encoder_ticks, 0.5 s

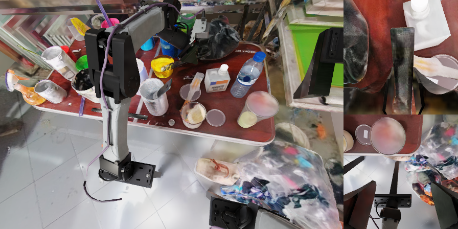R joints -12 87 110 -86 -5 -10, 284 -221 308, 46 6 -89, 15 -99 0, 87. L joints -11 133 119 -56 51 72, 509 83 127, 19 -79 -58, -98 -16 -11, 27. Camera 52 -3 562, 37 21 -90, 33 -94 -9
1913,3032,3298,1065,1991,1929,87,1922,3556,3404,1412,2634,2865,27

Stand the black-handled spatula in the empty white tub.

1913,3032,3298,1065,1991,1929,87,1914,3560,3478,1354,2629,2853,0
